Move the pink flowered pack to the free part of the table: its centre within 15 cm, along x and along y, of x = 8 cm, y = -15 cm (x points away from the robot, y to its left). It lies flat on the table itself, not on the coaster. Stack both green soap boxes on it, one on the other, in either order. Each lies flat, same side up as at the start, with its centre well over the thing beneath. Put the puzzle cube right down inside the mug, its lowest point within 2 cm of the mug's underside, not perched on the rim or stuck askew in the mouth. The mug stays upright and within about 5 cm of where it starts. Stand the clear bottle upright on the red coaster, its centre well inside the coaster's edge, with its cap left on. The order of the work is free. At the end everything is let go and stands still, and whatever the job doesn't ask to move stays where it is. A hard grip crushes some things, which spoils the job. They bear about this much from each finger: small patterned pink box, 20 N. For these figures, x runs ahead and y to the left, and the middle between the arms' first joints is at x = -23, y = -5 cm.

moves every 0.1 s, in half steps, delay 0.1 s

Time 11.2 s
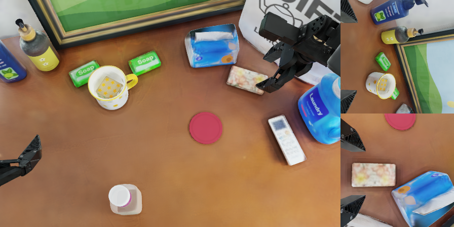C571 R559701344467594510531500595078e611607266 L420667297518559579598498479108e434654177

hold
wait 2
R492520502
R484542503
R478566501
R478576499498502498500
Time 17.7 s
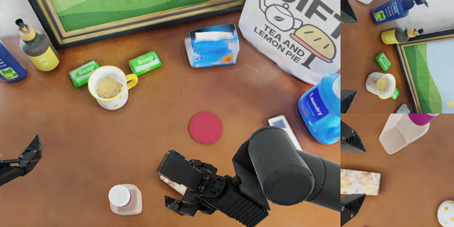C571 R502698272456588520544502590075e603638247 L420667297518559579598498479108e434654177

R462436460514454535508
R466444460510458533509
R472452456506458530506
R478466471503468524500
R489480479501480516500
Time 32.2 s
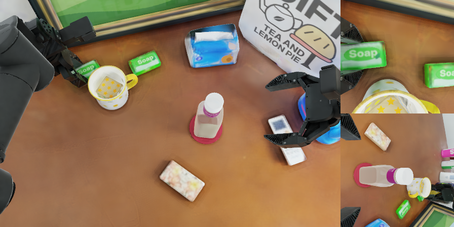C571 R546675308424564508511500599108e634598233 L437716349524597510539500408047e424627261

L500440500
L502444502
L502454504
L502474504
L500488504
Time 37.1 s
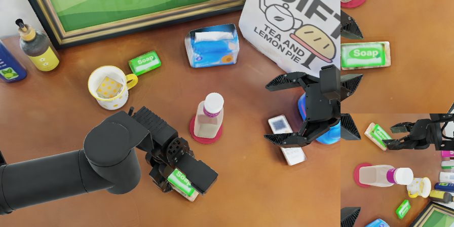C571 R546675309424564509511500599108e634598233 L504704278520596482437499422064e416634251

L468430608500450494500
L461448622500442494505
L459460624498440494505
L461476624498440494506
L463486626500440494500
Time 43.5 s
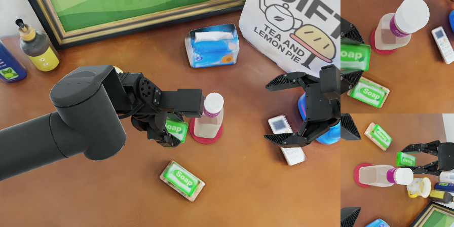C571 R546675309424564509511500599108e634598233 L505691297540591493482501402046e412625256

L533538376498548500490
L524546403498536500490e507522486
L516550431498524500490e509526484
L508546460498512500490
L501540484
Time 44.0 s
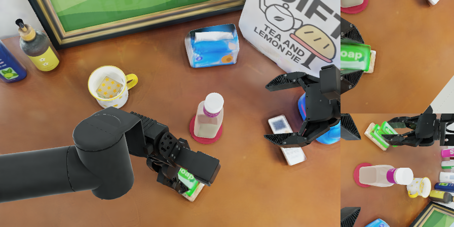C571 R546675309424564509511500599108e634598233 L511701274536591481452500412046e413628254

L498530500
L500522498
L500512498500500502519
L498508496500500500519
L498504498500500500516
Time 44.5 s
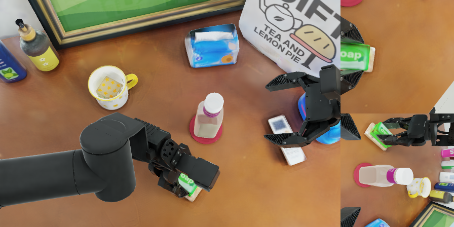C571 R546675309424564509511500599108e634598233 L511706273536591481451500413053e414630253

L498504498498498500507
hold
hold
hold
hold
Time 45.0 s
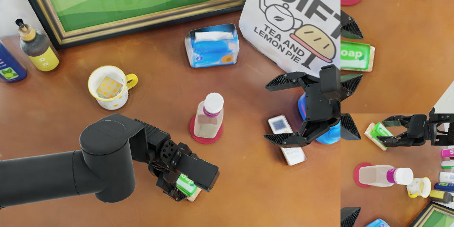C571 R546675309424564509511500599108e634598233 L511707273536591480452500412064e413629253

L498486502
L496472502
L494442506
L492422508
L487408515504502500523
L479406519502502500523
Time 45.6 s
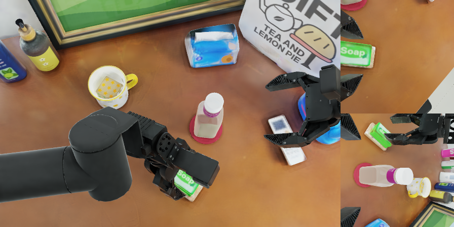C571 R546675309424564509511500599108e634598233 L509695273536591479452499412067e411626254

L481426519502500498538
L483448517504498498527
L492474508502500500518
L498488506502500500507
hold
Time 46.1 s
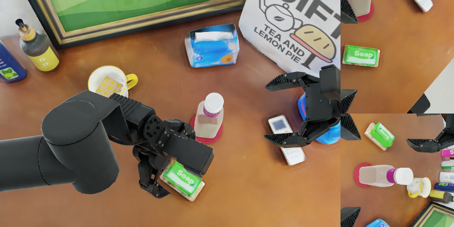C571 R546675309424564509511500599108e634598233 L506682276536591480452500412108e407620255

hold
hold
hold
hold
hold
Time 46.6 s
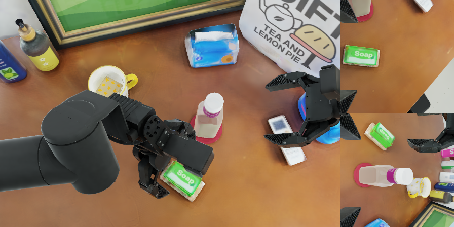C571 R546675309424564509511500599108e634598233 L506682276536591480452500412108e407620255

hold
hold
hold
hold
hold
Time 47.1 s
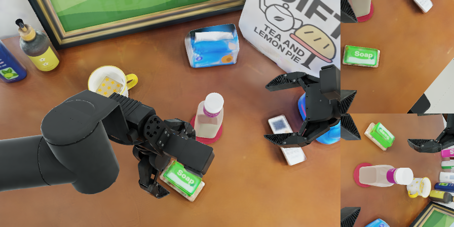C571 R546675309424564509511500599108e634598233 L506682276536591480452500412108e407620255

hold
hold
hold
hold
hold
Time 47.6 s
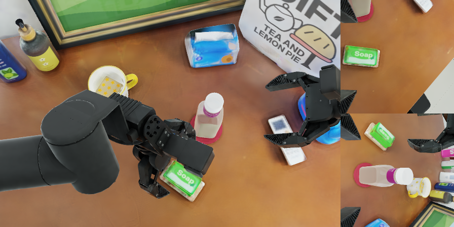C571 R546675309424564509511500599108e634598233 L506682276536591480452500412108e407620255

done
